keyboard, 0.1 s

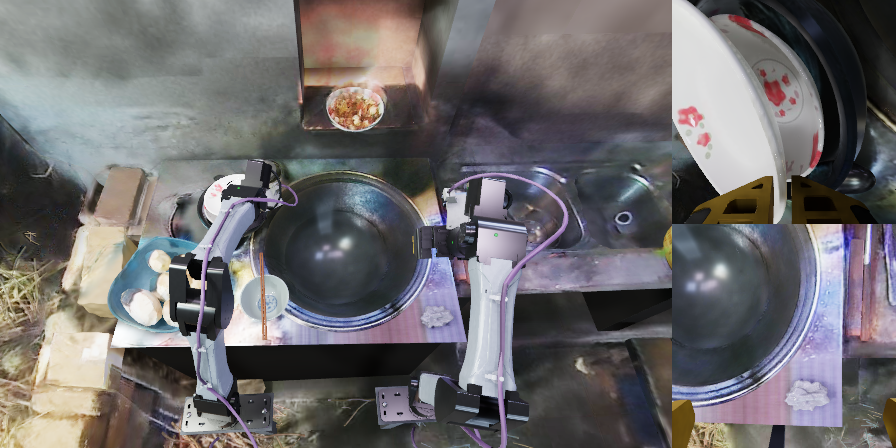R 235 688 372, -3 89 45, 100 2 4, 92. L -250 859 564, -36 82 43, 44 56 -70, 5. Camera 1157, 0 85 52, 100 -1 0

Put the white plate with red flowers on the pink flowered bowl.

L> x5
